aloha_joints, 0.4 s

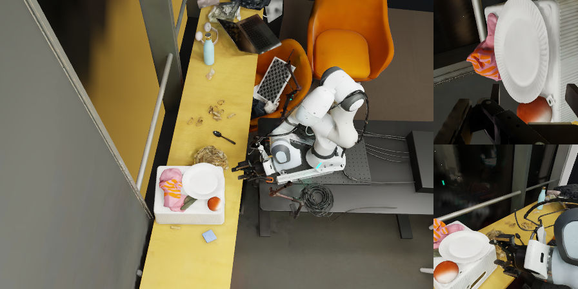R joints 56 -11 -27 -157 -147 141 77, 473 214 252, 90 14 -41, -43 14 -89, 73. Camera 509 979 2082, 3 -45 -89, -100 -7 -1
[0.977, -0.195, -0.476, -2.738, -2.562, 2.463, 1.348, 0.86]

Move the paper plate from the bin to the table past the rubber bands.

[1.043, 0.096, -0.467, -2.685, -2.639, 2.220, 1.644, 0.35]
